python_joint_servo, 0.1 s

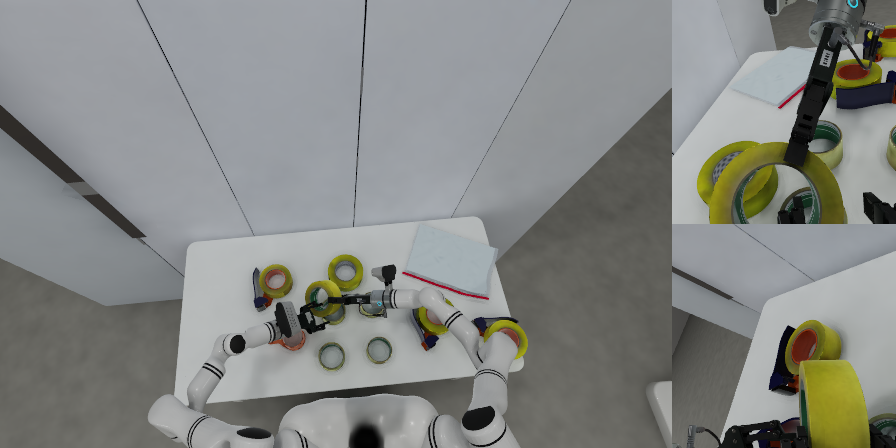R joints 39 100 -119 -63 -71 -45 165, 399 38 160, 21 83 -52, 30 -56 -77, 47. L joints -17 -80 123 89 -103 -38 77, 354 92 153, 33 -72 -61, -94 -30 -17, 50. Camera 59 47 1397, 45 -2 -90, -8 -100 -2
right.servo_j([0.677, 1.740, -2.083, -1.096, -1.236, -0.783, 2.875])
right.gripper.move(0.047)
left.servo_j([-0.298, -1.400, 2.143, 1.562, -1.805, -0.665, 1.350])
left.gripper.move(0.050)

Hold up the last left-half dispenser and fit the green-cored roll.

right.gripper.move(0.001)
left.servo_j([-0.198, -1.295, 2.110, 1.644, -1.847, -0.668, 1.258])
left.gripper.move(0.062)
